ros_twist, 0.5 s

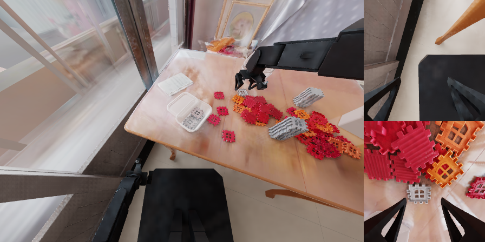R 657 -311 30, -2 0 -100, -8 100 0, 74. L 251 265 -295, 30 0 -95, -1 -100 0, 99. Base. Camera 219 24 422, 50 0 -86, 0 -100 0

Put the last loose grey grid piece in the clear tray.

right_twist: {linear: {x: 0.000, y: -0.005, z: -0.019}, angular: {x: 0.01, y: -0.01, z: 0.03}}
right_gripper: {position: 0.075}
left_twist: {linear: {x: 0.000, y: 0.000, z: 0.000}, angular: {x: 0.00, y: 0.00, z: 0.00}}
left_gripper: {position: 0.099}
cmd_vel: {linear: {x: 0.000, y: 0.000}, angular: {z: 0.000}}
